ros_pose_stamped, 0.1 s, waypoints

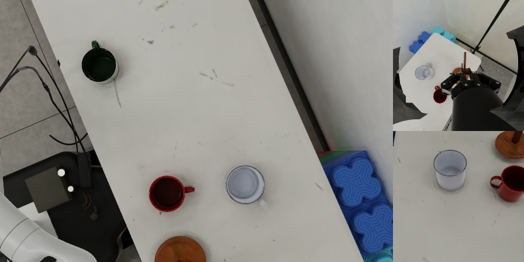R 467 -356 321, 42 -34 -84, -64 -77 0, 22. Camera 545 -37 1493, 0 4 -100, 100 -10 0
pose: {position: {x: 0.4667, y: -0.3564, z: 0.3207}, orientation: {x: 0.903, y: -0.324, z: 0.265, w: 0.094}}
gripper: {position: 0.0223}

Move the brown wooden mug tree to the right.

pose: {position: {x: 0.4668, y: -0.3569, z: 0.3171}, orientation: {x: 0.903, y: -0.324, z: 0.267, w: 0.096}}
gripper: {position: 0.0000}
